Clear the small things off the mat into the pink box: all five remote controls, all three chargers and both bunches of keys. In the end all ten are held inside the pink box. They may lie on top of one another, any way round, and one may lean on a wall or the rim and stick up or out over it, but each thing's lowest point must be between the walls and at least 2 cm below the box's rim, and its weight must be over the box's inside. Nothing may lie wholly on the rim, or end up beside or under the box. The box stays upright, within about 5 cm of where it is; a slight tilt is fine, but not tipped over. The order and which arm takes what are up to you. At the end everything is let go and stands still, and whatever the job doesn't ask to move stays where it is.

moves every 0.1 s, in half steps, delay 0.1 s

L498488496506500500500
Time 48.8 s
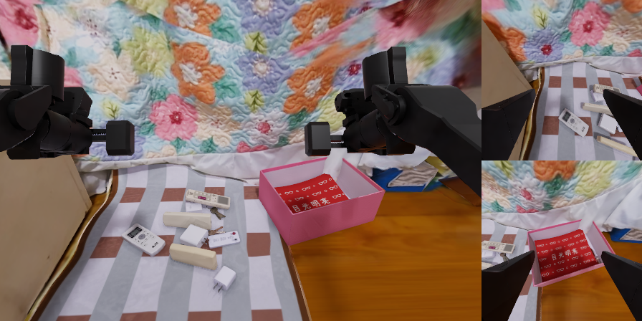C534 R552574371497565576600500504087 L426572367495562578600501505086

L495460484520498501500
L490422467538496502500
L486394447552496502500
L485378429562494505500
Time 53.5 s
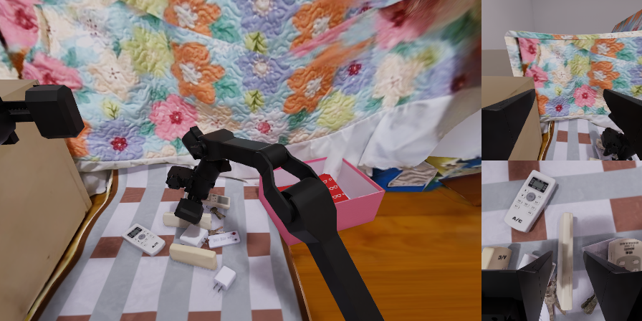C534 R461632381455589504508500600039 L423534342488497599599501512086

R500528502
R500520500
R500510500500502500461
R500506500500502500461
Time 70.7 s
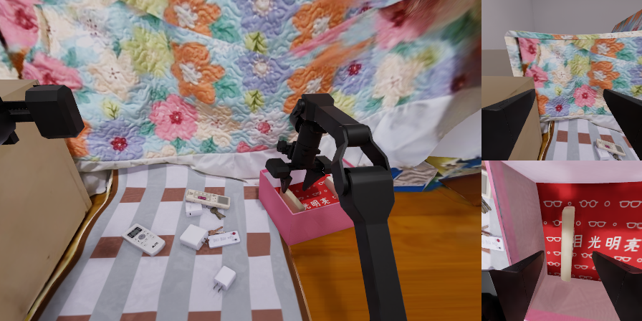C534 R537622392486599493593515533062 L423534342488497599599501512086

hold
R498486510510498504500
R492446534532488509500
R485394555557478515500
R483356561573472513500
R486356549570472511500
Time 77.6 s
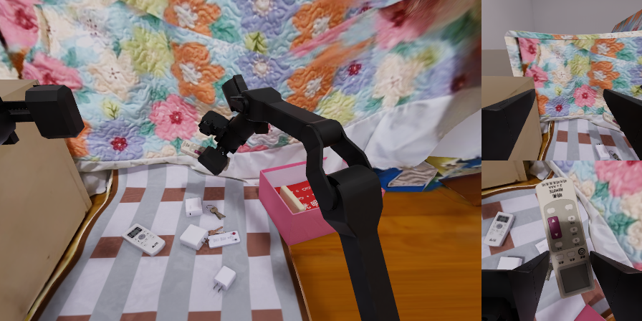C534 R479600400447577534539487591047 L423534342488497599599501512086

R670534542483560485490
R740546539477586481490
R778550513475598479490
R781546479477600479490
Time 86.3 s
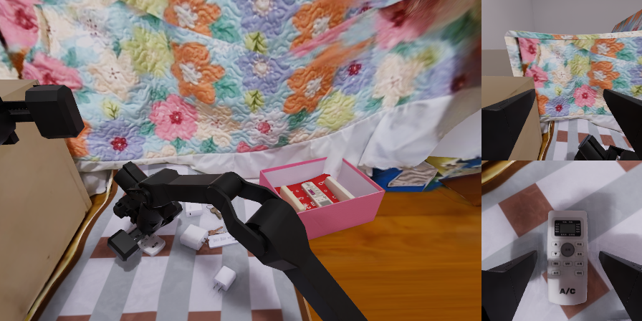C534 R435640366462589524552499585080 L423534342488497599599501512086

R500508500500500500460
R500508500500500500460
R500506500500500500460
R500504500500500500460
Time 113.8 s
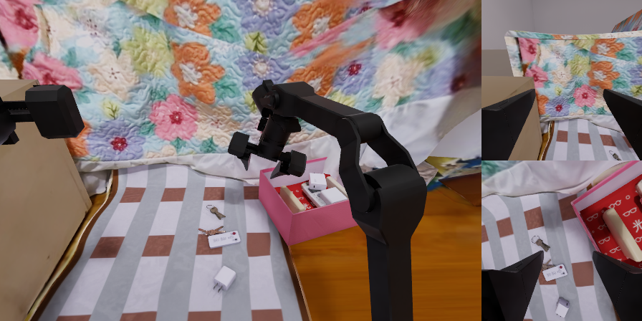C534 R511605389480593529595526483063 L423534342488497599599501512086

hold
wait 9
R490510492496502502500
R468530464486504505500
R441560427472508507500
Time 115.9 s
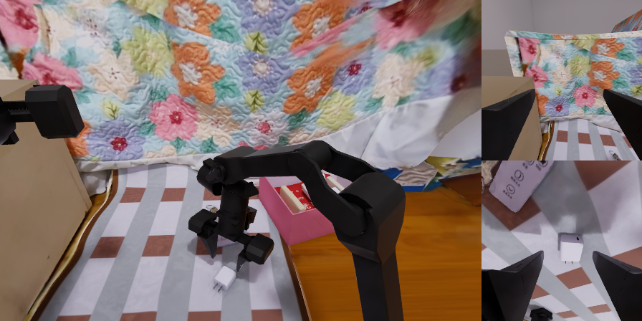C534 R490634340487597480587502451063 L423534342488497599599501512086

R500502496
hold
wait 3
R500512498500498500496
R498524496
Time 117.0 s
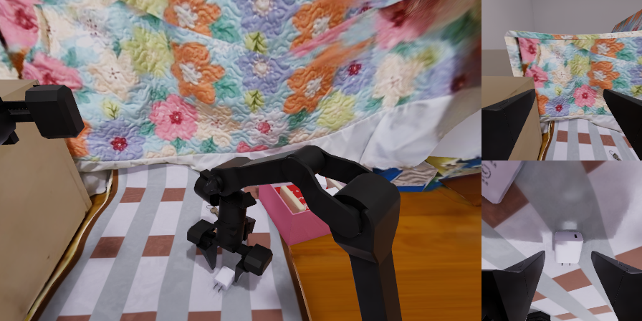C534 R490638337488597478587500451059 L423534342488497599599501512086

R500520500
R500514500
R500508500500498500460
R500506500500498500460
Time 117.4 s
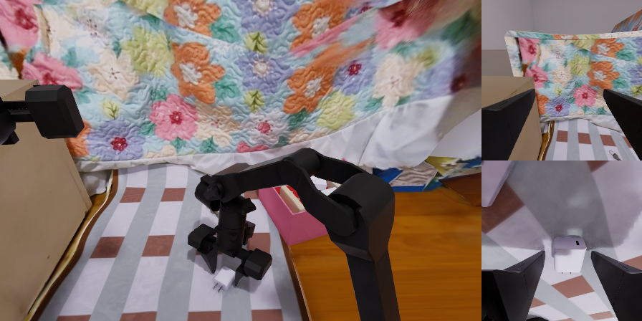C534 R490641337488597478587500451059 L423534342488497599599501512086

R500504500500500500460
R500502500500500500469
R502496498500500500469
R502490498500500500469
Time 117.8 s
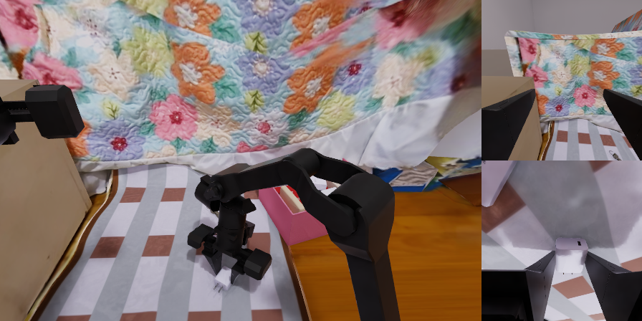C534 R489641337488597478587500451032 L423534342488497599599501512086

R502480498
R500472500
R500468500
R500470500
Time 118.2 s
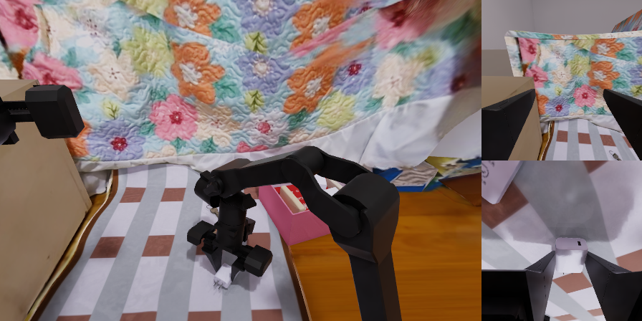C534 R490638337488597478587500451032 L423534342488497599599501512086

R500480500
R500492500
hold
hold
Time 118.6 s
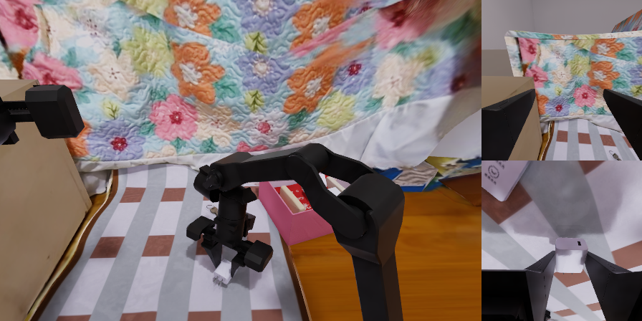C534 R490635337488597478587500451032 L423534342488497599599501512086

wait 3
R503492512502498500490
R514472549510496502490
R534448592520494503490
R560424623526492501490
R584408634530488499490
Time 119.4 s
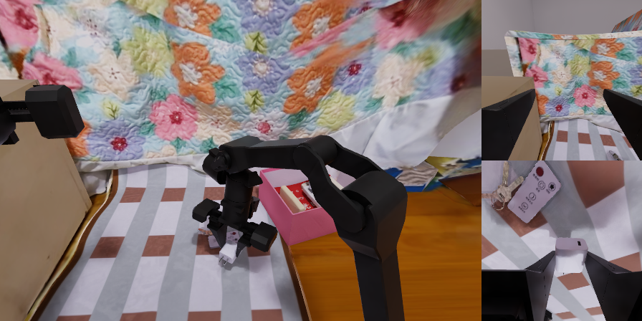C534 R494627350486598486589506454032 L423534342488497599599501512086

R606398629532488495490
R621400612532490491490
R620410588527492489490
R601428561521492489490
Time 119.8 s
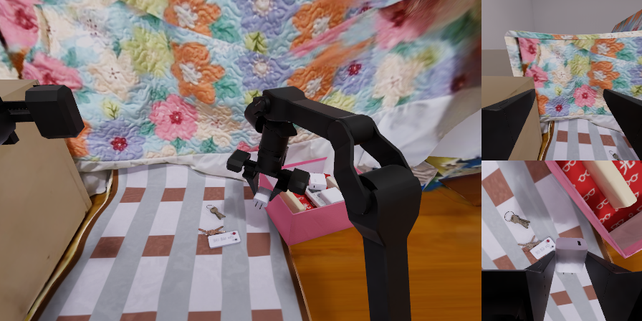C534 R515608374490599506592512463032 L423534342488497599599501512086

R563456533512494493490
R525484513504498496490
R504498502
hold
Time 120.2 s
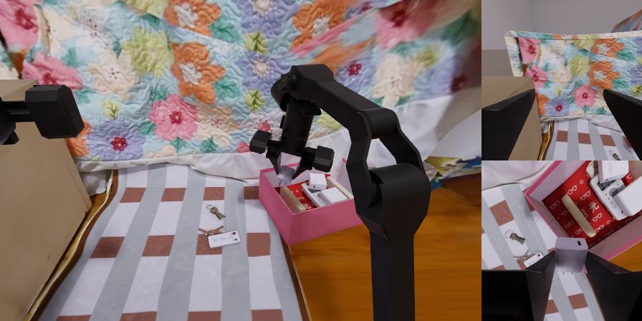C534 R526600380493599513594511467032 L423534342488497599599501512086

hold
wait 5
R523522527502504496490
R582568584505514486490
R637610620503522476490
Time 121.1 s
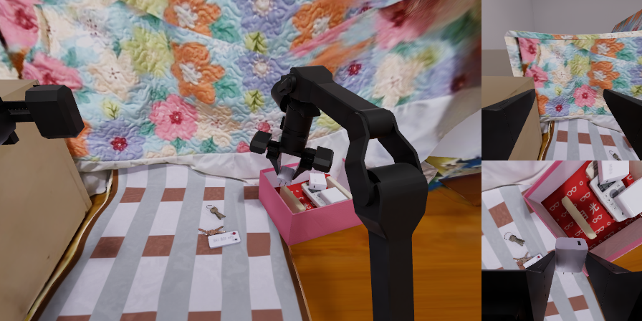C534 R529603384495599514593509465032 L423534342488497599599501512086

R628600596501520478490
R564548543500510490490
R512508509
R496496500
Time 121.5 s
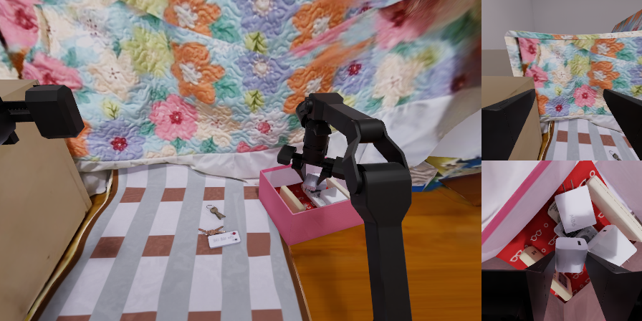C534 R549619398508599514590499456032 L423534342488497599599501512086

hold
hold
hold
hold
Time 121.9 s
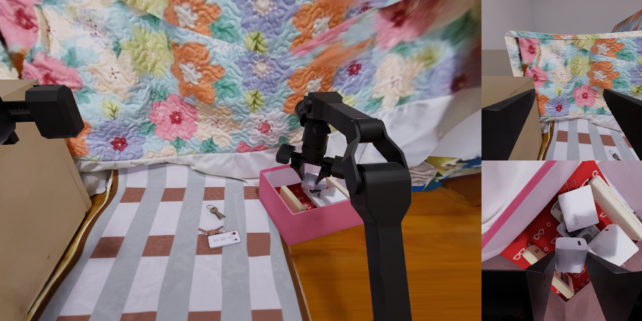C534 R548619398507599514590500456032 L423534342488497599599501512086

R500512500
R500518500
R500520500
R500512502
R500512502
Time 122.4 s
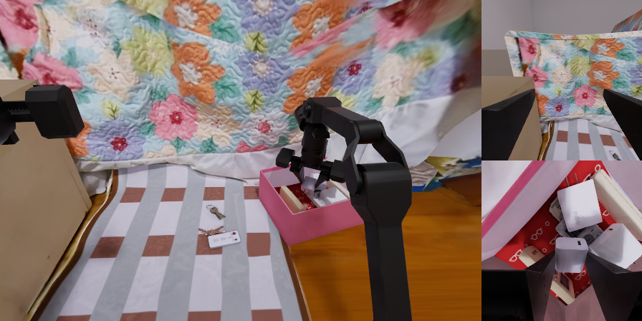C534 R548622398507599514590499456032 L423534342488497599599501512086

R500508500500500500518
R500506500500500500518
R500494500500500500517
R500486500
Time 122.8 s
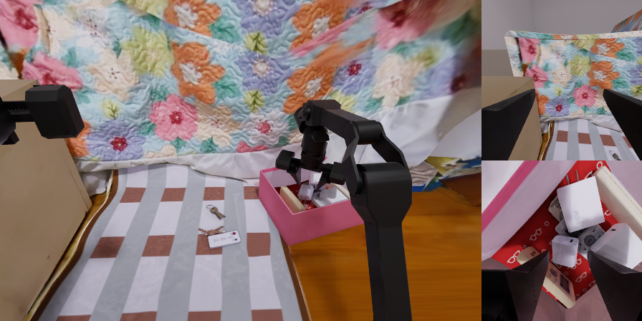C534 R548623398507599514590499456049 L423534342488497599599501512086

R500476500
R500474500
R500472500500500500515
R500470500502500500515
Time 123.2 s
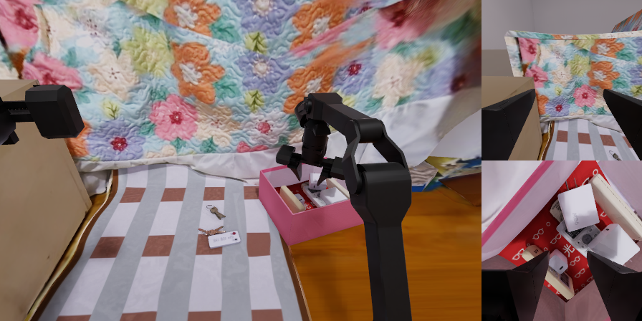C534 R548619398507599514590500456053 L423534342488497599599501512086

R500482500500500500505
R500494500
hold
hold
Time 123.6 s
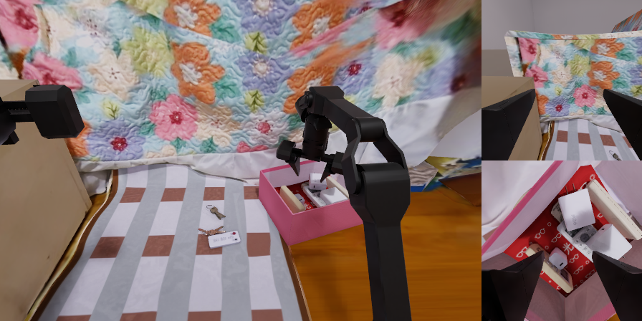C534 R548616398507599514590500456062 L423534342488497599599501512086

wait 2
R486496499502500502500
R450486496504504510500
R402474487507510520500
R361462476509514528500
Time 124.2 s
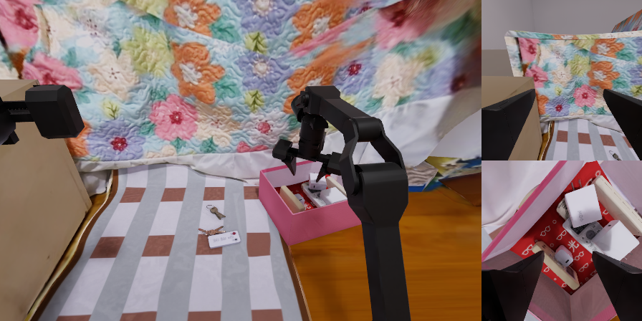C534 R542614398504599515589503454062 L423534342488497599599501512086

R338456460505514532500
R330452446500514536500
R339452432496514536500
R363456430492512534500
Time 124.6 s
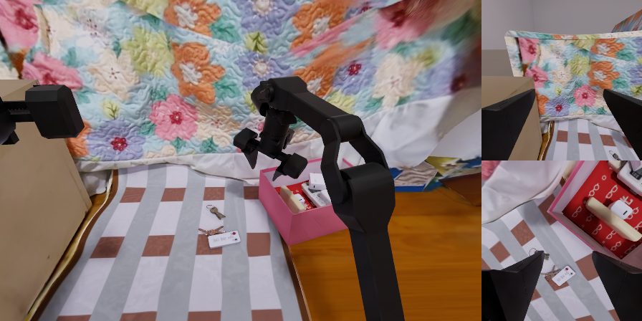C534 R510606390485597519581523446062 L423534342488497599599501512086

R395464437491508526500
R436478459493504516500
R475488483498502506500
R496498498
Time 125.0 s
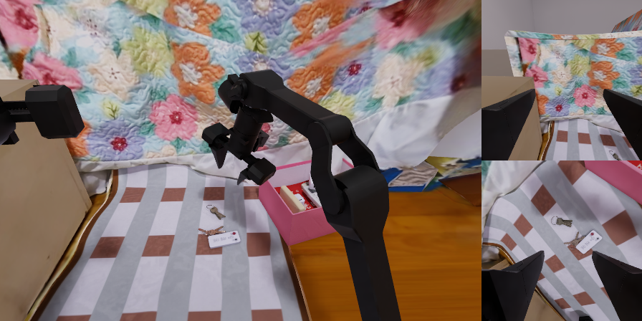C534 R491600380472595516573532440062 L423534342488497599599501512086

hold
hold
hold
R500510500498504502500
R498534498490514502500
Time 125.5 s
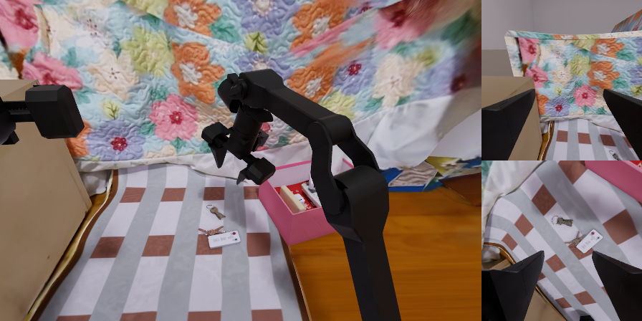C534 R491600380472595516573532440062 L423534342488497599599501512086

R498564494480526503500
R497592488472536503500
R501610480468542503500
R505616470466546500500
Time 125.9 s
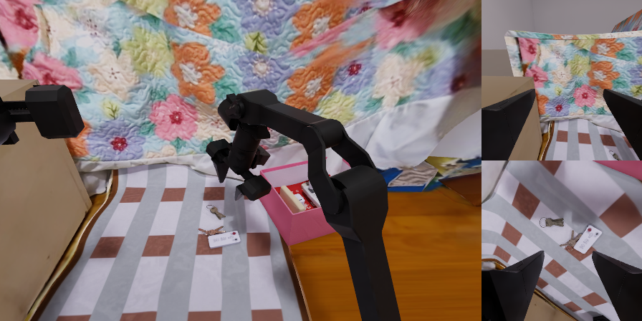C534 R491613377473596508559523423062 L423534342488497599599501512086

R510612464466548498500
R510600464470544499500
R510578466476534497500
R507548476486520497500
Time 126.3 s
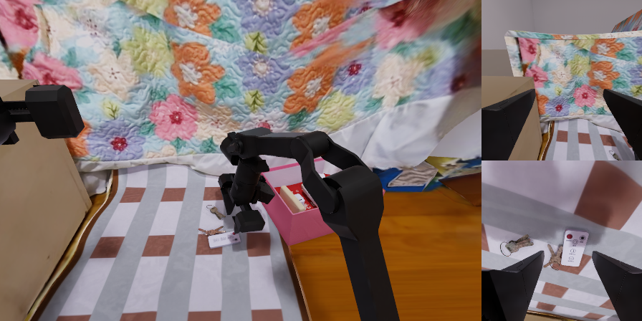C534 R493634370476597496531504405062 L423534342488497599599501512086

R502518490494508500500
R500504498
hold
hold
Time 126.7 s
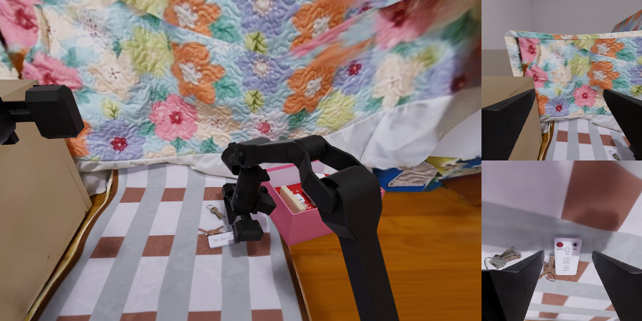C534 R493638368476597493526500403062 L423534342488497599599501512086

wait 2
R498508500
R496518500
R496520498
R498518500
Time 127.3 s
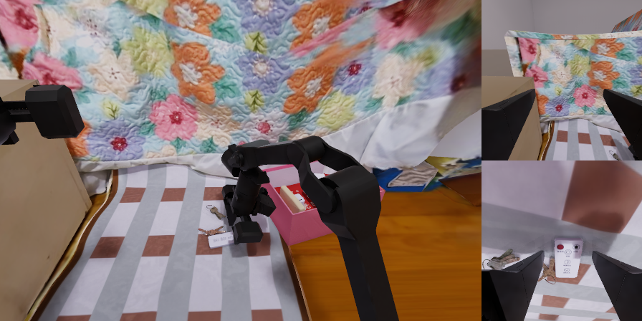C534 R493640368476597494526500403062 L423534342488497599599501512086

R498516502
R500512500
R500506500
R500504500
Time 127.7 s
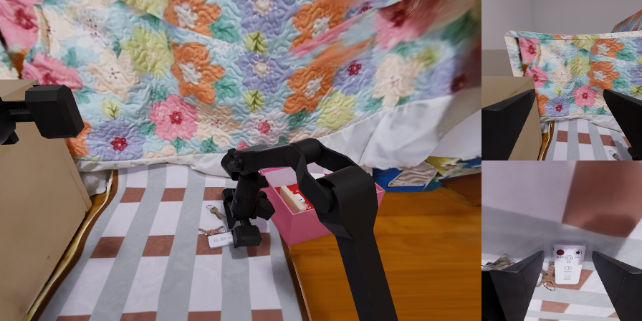C534 R493643368476597494526500403062 L423534342488497599599501512086

R500506500500502500460
R500506498500502500460
R500504498500500500460
R500502498500500498467
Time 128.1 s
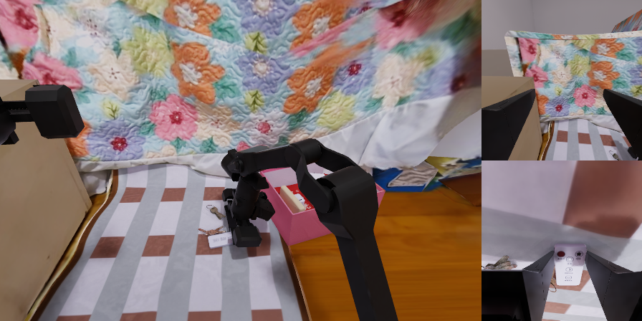C534 R493643368475597494525501403035 L423534342488497599599501512086

R500502498500500498467
R500500498500500500467
R500494498
R500490500
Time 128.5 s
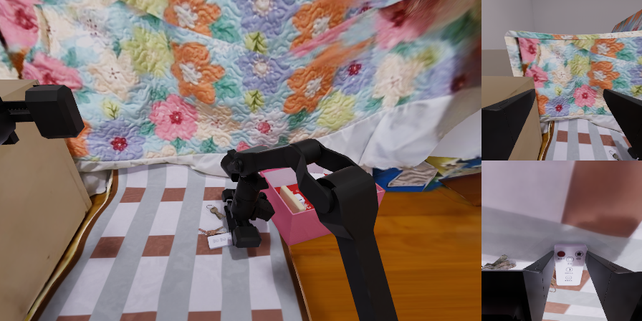C534 R493643368475597494525501403034 L423534342488497599599501512086

R502478500
R500470500
R500468500
R500468500
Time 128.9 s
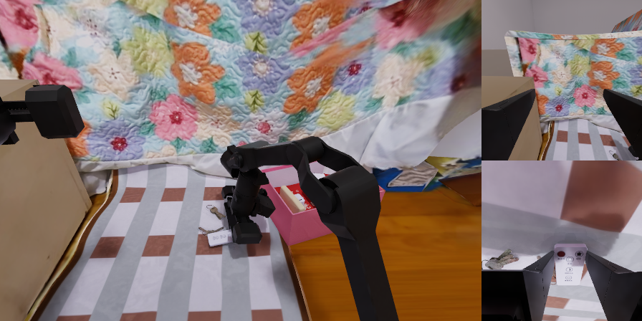C534 R493640368476597494525500403034 L423534342488497599599501512086

R500480500
R500492500
hold
hold
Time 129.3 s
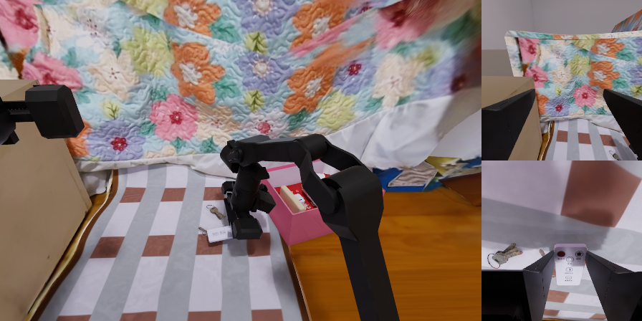C534 R493636368476597494525500403034 L423534342488497599599501512086

R501478512504502500490
R506424542516504505490
R519358569532508509490
R535308576541512512490
R549296560543512512490
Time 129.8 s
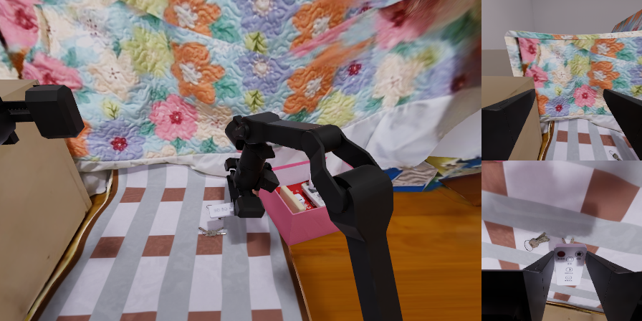C534 R495618378472595508521515403034 L423534342488497599599501512086

R550320536538510510490
R537380516526508505490
R518450503510504500490
R502492500
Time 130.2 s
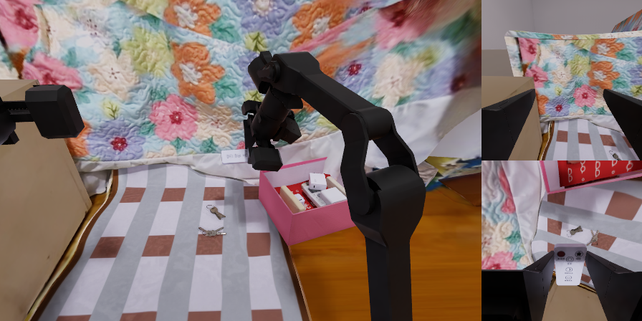C534 R503588385468589531514537408034 L423534342488497599599501512086

hold
hold
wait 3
R521512517500506498490
R577540556500520490490
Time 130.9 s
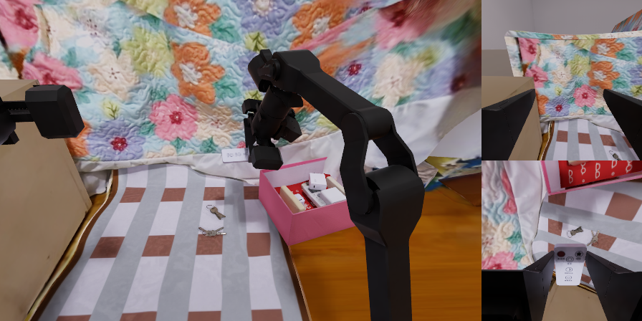C534 R503588386469590531513537408034 L423534342488497599599501512086

R652578597497536480490
R709606610493548472490
R730612591491550470490
R710596558491542474490
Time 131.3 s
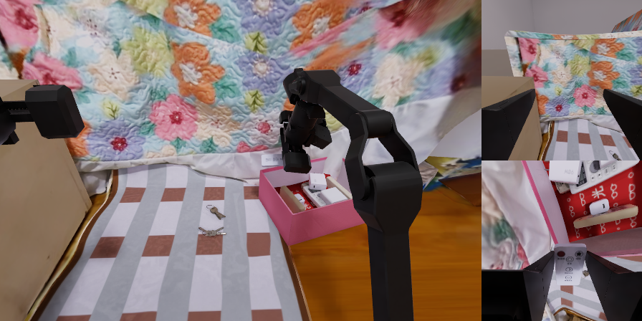C534 R535604402490594534495534406034 L423534342488497599599501512086

R643564527493526484490
R560526507496512494490
R508506502
hold
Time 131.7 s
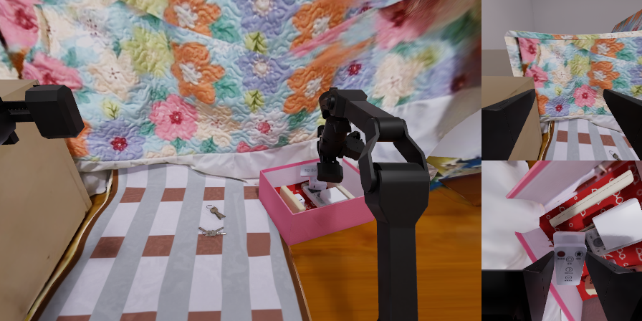C534 R559615407505595530483531406034 L423534342488497599599501512086

hold
hold
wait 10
R500510500
R500518500
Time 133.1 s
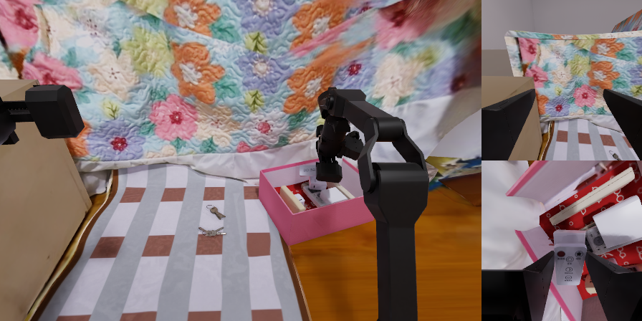C534 R559615408505595530483531406034 L423534342488497599599501512086

R500516500
R500512502
R500510502
R500508500500498500519
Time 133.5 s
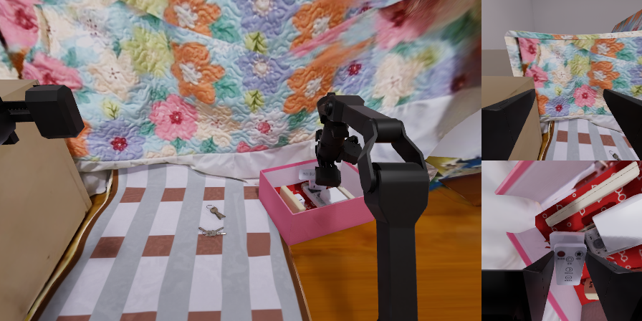C534 R559618407505595530483531406034 L423534342488497599599501512086

R500502500500498500519
R498492500500500500518
R500486500
R500476500
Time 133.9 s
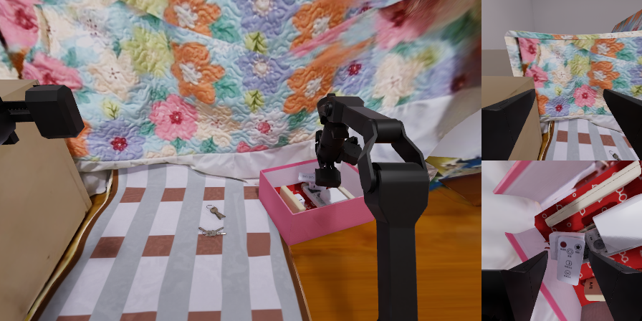C534 R559619407505595530483531406052 L423534342488497599599501512086

R500472500
R500470498
R500468498
R500482500
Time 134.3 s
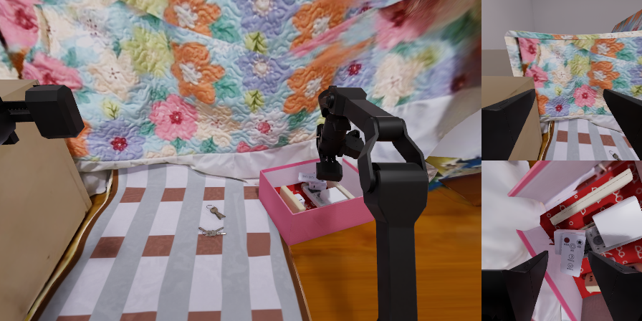C534 R559613407505595530483531406051 L423534342488497599599501512086

R500492500
hold
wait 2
R472498495498494502500
R401492479494482504500
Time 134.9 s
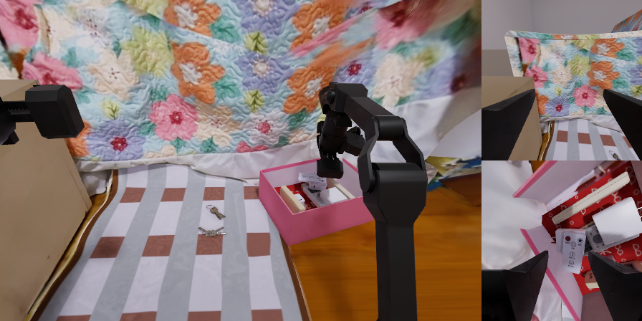C534 R558612407504595530483530406051 L423534342488497599599501512086

R326488452488468507500
R291482424486462507500
R314482413486464505500
R379488432490476504500
